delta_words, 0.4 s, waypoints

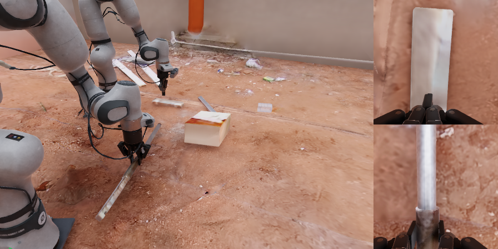R -217 625 793, -1 100 2, 98 2 -18, 31. L -158 593 1485, -1 100 0, -23 0 -97, 0. Camera 676, 0 49 87, 100 0 0

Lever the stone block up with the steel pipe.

R right 1 up 5 away 3 tipaway 1 close 31 L down 2 away 1 tipaway 0 close 1
